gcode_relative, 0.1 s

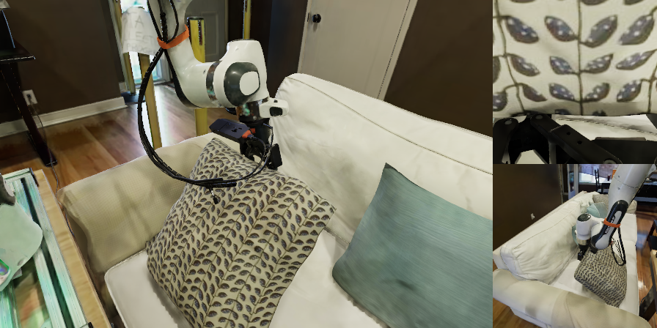R 564 -62 394, 6 -23 -97, 9 97 -23, 89. Camera 115 -486 848, 56 61 -56, 76 -65 5

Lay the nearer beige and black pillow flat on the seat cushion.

G4 P0
